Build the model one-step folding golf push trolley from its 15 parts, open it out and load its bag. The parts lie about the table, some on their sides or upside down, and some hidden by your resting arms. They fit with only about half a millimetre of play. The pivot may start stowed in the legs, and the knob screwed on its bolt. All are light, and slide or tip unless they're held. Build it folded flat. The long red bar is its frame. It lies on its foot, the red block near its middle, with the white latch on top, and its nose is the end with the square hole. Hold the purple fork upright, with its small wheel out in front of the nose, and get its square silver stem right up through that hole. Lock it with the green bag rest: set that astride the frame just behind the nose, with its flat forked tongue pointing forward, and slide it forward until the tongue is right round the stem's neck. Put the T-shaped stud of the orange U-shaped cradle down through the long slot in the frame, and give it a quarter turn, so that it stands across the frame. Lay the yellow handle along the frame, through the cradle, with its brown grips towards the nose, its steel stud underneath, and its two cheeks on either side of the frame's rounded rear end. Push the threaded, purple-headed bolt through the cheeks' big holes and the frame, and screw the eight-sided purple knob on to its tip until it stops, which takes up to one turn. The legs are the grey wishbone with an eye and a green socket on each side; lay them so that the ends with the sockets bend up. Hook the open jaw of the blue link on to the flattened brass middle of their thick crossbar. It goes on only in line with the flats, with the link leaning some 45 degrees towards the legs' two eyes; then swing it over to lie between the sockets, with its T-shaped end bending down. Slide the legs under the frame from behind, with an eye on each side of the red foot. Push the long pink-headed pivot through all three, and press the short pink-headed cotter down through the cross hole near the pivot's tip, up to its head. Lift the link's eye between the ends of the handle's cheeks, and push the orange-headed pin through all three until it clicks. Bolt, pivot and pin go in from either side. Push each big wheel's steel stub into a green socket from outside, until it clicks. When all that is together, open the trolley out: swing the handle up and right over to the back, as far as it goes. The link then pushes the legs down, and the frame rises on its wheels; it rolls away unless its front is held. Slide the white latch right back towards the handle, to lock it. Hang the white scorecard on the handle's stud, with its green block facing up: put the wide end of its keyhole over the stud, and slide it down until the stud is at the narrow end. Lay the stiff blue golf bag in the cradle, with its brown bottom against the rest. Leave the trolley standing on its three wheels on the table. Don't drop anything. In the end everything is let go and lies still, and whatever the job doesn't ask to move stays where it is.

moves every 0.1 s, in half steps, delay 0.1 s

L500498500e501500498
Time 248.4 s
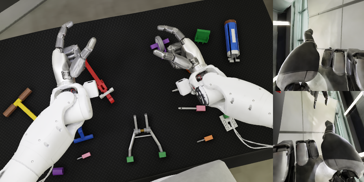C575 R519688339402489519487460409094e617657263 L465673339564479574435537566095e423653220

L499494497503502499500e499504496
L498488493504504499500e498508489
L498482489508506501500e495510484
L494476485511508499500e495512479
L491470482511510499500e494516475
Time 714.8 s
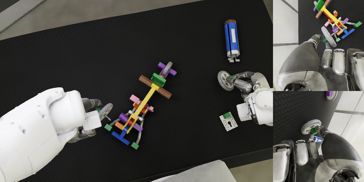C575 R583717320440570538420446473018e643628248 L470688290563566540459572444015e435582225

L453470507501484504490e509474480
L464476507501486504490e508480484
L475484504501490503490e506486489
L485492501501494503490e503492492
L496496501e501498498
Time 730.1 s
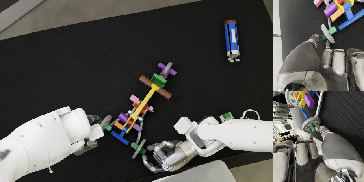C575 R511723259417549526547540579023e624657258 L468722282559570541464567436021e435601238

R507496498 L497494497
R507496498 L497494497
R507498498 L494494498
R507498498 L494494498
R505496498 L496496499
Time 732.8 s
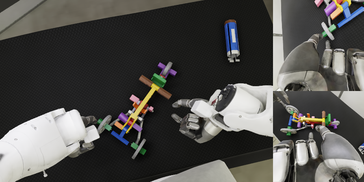C575 R532699290419545539500434575023e634628260 L466718281559570541464567436022e435598236

hold
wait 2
R499502502e500500500
R502502507504500499500e499500502
R503504516510500497500e497500501
R506506525514498496500e496500505
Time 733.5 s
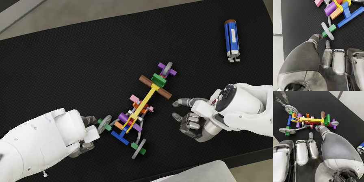C575 R533699291420544541499431573023e634628260 L466718281559570541464567436022e435598236

R507508534516498495500e494500504
R507508541520498492500e493500508
R510510546524496491500e491500507
R511508553528496493500e491498507
R511506559530496491500e490498509
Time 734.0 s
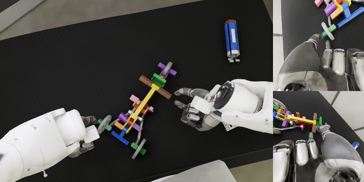C575 R535702303421540547492418556023e632628262 L466718281559570541464567436022e435598236

R512502563534494488500e488500511
R511498565536492487500e488500511
R511496567538492488500e488498511
R510492569541490486500e487498513
R508486570543488485500e485498512
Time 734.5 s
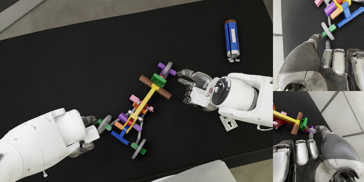C575 R539701321422531554478405523023e629628264 L466718281559570541464567436022e435598236

R504480569545486486500e485498512
R501476566546484484500e485496512
R497472563546482482500e483496513
R493468557548480483500e483496513
R489468551548476483500e483496513
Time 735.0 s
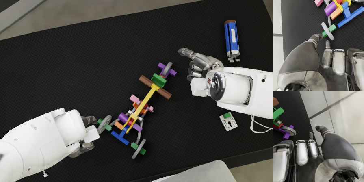C575 R539694339417520552463410475023e625627268 L466718281559570541464567436022e435598236

R484466545549474481500e483496513
R479464537549474481500e481496512
R476466528548472478500e481496512
R472470520546468476500e481496512
R468474512546466478500e481496512
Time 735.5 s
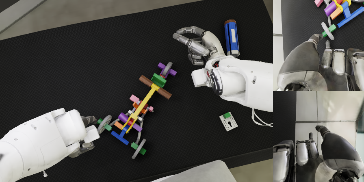C575 R533684348408516536461441429023e620626271 L466718281559570541464567436022e435598236

R466478505544466477500e479496512
R465484496543464475500e479496512
R467492491541462472500e480494510
R469500487540462471500e480494510
R470506481538462471500e480496510
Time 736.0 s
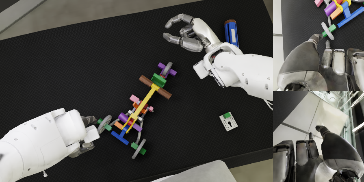C575 R524681347405530512483484403023e615625274 L466718281559570541464567436022e435598236

R476514477534462469500e480494508
R483522477532462469500e480494508
R487526476532462469500e480496508
R491532476528462469500e480496508
R499536478526464469500e480496508
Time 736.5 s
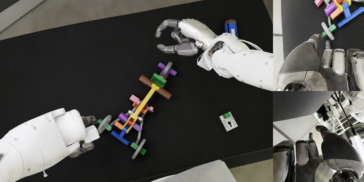C575 R520687340418557492520515403023e610623276 L466718281559570541464567436022e435598236

R505538480524466468500e483494507
R510538484522468467500e483494507
R515538486522470467500e484494505
R520538490519472469500e485496506
R523536493516474472500e485496506
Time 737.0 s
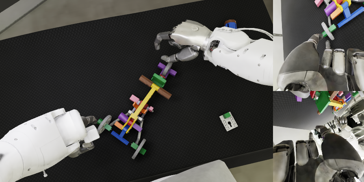C575 R524698336443581485553522418023e605622278 L466718281559570541464567436022e435598236

R527532496514476473500e486496504
R528530499514478473500e488496504
R527526501513482475500e489496502
R525522502510484478500e490496503
R522518503508486482500e490498503
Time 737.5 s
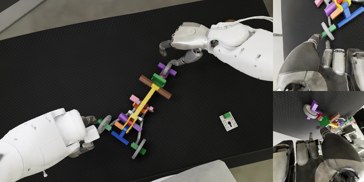C575 R531706335467594487573516433023e602621278 L466718281559570541464567436022e435598236

R520516505508488484500e493498502
R518512504506492487500e493498502
R512508502503494492500e496498501
R506504502502496494500e497500501
Re500500500
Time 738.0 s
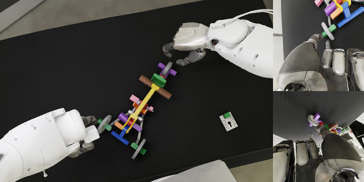C575 R535709336478597489579511439023e601621279 L466718281559570541464567436022e435598236

hold
hold
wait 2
R498512499e495508502
R492536497e486524504
R489540496e484528505
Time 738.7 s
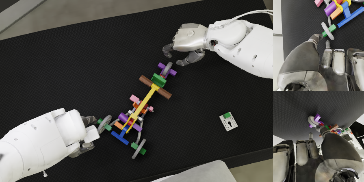C575 R534712336479597490579511439023e600622279 L466718281559570541464567436022e435598236

R493520496e490514503
R498504499
hold
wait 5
R498506499
R496510499497500501500
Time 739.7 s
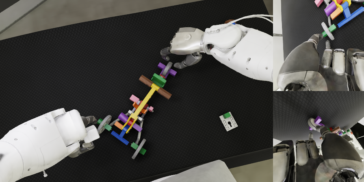C575 R534715335479597490579511440023e598625280 L466718281559570541464567436022e435598236

R496512499
R498512499498498499500
R498510499
R499508497
R498504499
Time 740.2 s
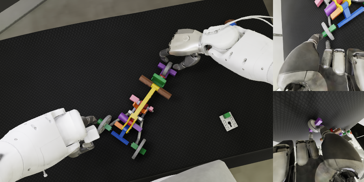C575 R533718335478597488579510440023e597628280 L466718281559570541464567436022e435598236

R498504499
R498506499e507514498
R498506499e507516498
R502508501
R500508500
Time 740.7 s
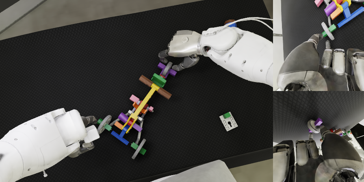C575 R533720335478597488579510440023e597630280 L466718281559570541464567436022e435598236

R499506497
R500504500
R500506500
R498506499
R498506499
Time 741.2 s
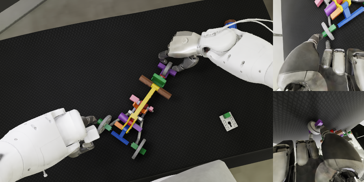C575 R532721335478597488579510440023e597631280 L466718281559570541464567436022e435598236

R498506499
R498506499
hold
hold
R501500498498500499476
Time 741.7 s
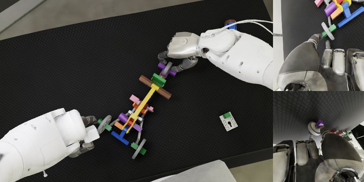C575 R532722335478597488579510440023e596632280 L466718281559570541464567436022e435598236

R501500498498500499476
R500500500500500500492e505508498
R500500500500500500492e505508498
R502502501500500500492
hold
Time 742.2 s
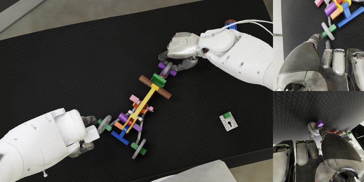C575 R532722335478597488579510440011e597632279 L466718281559570541464567436022e435598236

hold
hold
hold
hold
L499500502e500500500
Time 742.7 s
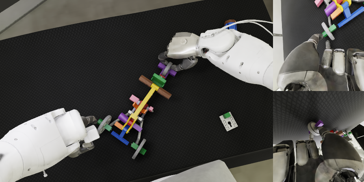C575 R532722335478597488580510440011e597633279 L466718281559570541464567436022e435598236

L499500508504504501500e501502503
L499500515507510504500e501504503
L499500523511514506500e501506504
L498500529514516507500e502506505
L500498536516520508500e504506506
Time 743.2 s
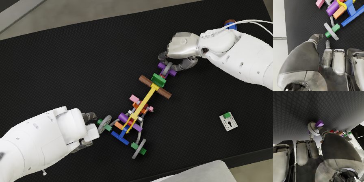C575 R532722335478597488580510440011e597633279 L465718286560569541455571445022e435599237

L502496543518526508500e504508508
L505494548522528510500e506510508
L510492552524530510500e506510508
L513490555526534511500e506512508
L517486556528536512500e505512510
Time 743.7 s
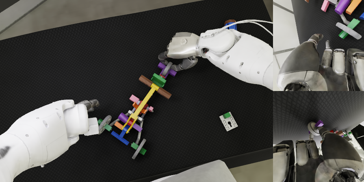C575 R532722335478597488580510440011e597633279 L467716299564567538437574477022e436601239

L522484558530538512500e507514511
L528482558531542513500e507514511
L534480556531544513500e507516511
L537478553531544513500e509516511
L542478550531546513500e509516511
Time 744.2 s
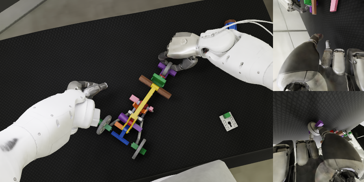C575 R532722335478597488580510440011e597633279 L475710315570565530428565526022e438605242

L548478546531548513500e509518511
L550478538531548513500e509518511
L550478532531548513500e509518510
L552480526531548515500e509518510
L553484518529548514500e509520510
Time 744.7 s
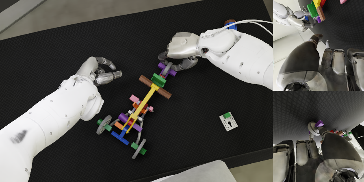C575 R532722335478597488580510440011e597633279 L488704326572567517445540573022e441610245

L551488511526548515500e509520510
L549492506526548515500e509520510
L544496502525548515500e509520510
L539500497522546516500e510520508
L536504493521544518500e508518507
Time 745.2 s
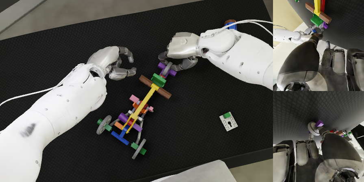C575 R532722335478597488580510440011e597633279 L501702327566575503481513597022e443615247

L530508491519542517500e508518507
L525510489518540517500e508518507
L521514488515538518500e509516505
L517516487513534517500e509516505
L511518487513532517500e507514504
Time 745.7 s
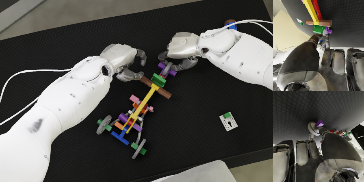C575 R532722335478597488580510440011e597633279 L507705324551586494518496598022e445620249

L506518489511530517500e507514504
L503518491509526516500e507514504
L501518492509524516500e506512502
L498516493507522515500e506512502
L496516492504518512500e506510502
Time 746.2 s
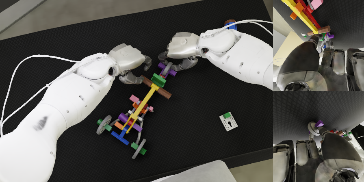C575 R532722335478597488580510440011e597633279 L508709322535593492543492590022e447623250

L496514494503514510500e504508501
L497510497504512508500e504506501
L499508497502508505500e502504501
L499504497e500502500
Le500500500
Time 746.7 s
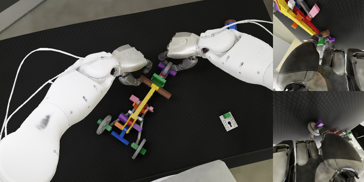C575 R532722335478597488580510440011e597633279 L507712321528595491551492585022e448625250

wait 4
L500506500500500500508
L501510498500500500508
L503512497
L503512499
L500512500499498502500
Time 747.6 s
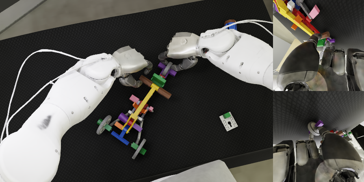C575 R532722335478597488580510440011e597633279 L507714321528595491551493585028e448626250

L500508500
L501508498
L501508498
L503508499
L502508501
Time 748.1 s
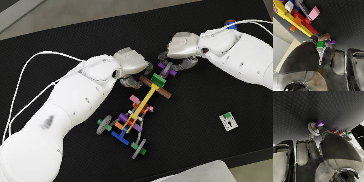C575 R532722335478597488580510440011e597633279 L508716321528596491551493586028e449627250

L502508501
L501506498
L501506498e493510496
L501506498
L501508498
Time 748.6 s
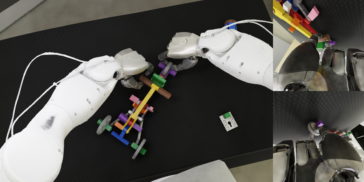C575 R532722335478597488580510440011e597633279 L508717320528596491551493586028e449629250

L502508501
L502508501
L503506499
hold
hold
